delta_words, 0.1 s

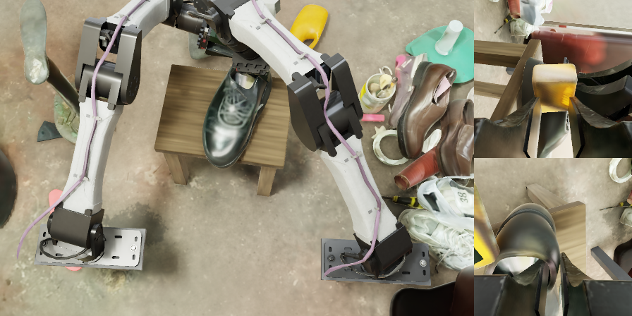R 57 960 490, 39 90 19, 90 -33 -28, 13. L 3 961 554, 95 20 -22, 20 -98 -5, 30. Camera 1292, 0 95 30, 100 0 0

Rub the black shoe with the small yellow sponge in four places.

R left 3 down 5 cw 1 tipleft 1 close 13 L left 36 up 10 near 6 tipaway 1 ccw 1 tipleft 2 close 12
